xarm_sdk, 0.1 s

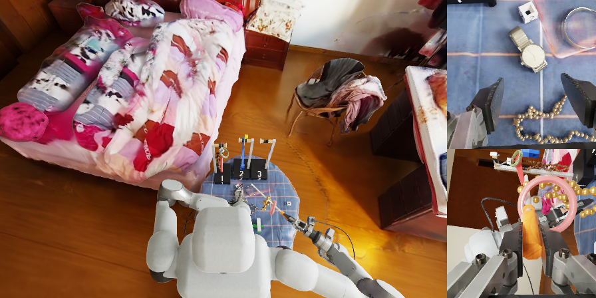R 265 -304 229, 57 82 4, 12 -3 -99, 17. L 400 -72 70, 49 0 -87, 5 -100 2, 55. Camera -100 -13 1442, 53 2 -84, 2 -100 -1
right.set_servo_cartesian([264.5, -304.5, 229.5, -87.5, -6.8, -35.4])
right.set_gripper_position(147)
left.set_servo_cartesian([400.0, -72.4, 70.3, 178.4, -29.0, 3.7])
left.set_gripper_position(468)

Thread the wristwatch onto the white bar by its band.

right.set_servo_cartesian([264.7, -304.2, 229.6, -87.5, -6.8, -35.3])
right.set_gripper_position(0)
left.set_servo_cartesian([406.7, -77.5, 69.2, 178.8, -29.6, 4.2])
left.set_gripper_position(477)
